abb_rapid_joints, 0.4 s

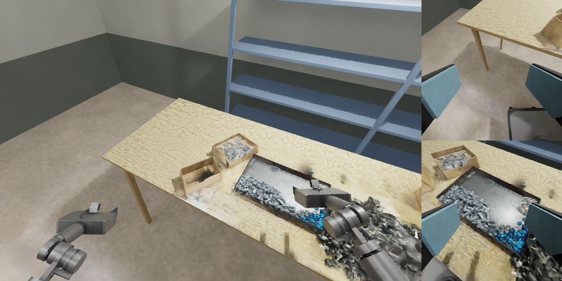R joints 109 -90 72 78 -10 -53 -159, 529 -395 214, 73 0 -69, 2 -100 2, 82. L joints -78 -89 106 -99 22 44 -23, 471 412 164, 73 3 -68, -1 -100 -5, 82. Torso joints 386. Base. Camera 72 -4 906, 74 -1 -67, -1 -100 0
T_ROB_R: MoveAbsJ [109.5,-89.5,71.5,78.3,-9.9,-52.7,-158.7], vmax, fine, tool0;
T_ROB_R: g_MoveTo 82.0;
T_ROB_L: MoveAbsJ [-78.1,-89.3,106.4,-99.1,22.3,43.9,-23.4], vmax, fine, tool0;
T_ROB_L: g_MoveTo 82.0;
Set_torso [386.0];
Set_base [0.0,0.0,0.0];

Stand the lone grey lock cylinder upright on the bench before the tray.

Set_base [20.4,-1.0,1.7];
